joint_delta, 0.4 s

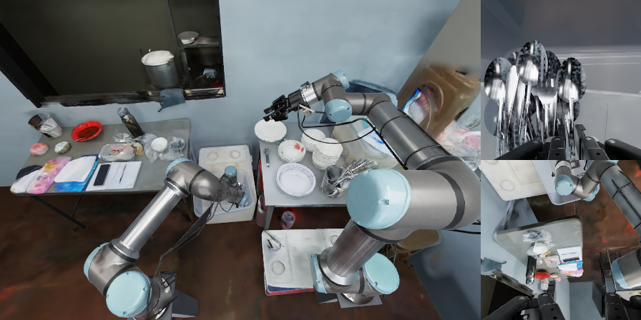R joints 84 -82 90 -104 -35 -82, 600 -107 399, 14 81 -57, -98 18 0, 45. L joints 52 -10 72 -151 -90 -44, 636 71 -358, 0 1 -100, -10 99 1, 14. Camera -97 50 971, 62 -3 -78, -7 -100 -1

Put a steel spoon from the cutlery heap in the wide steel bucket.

L500500500500500500486
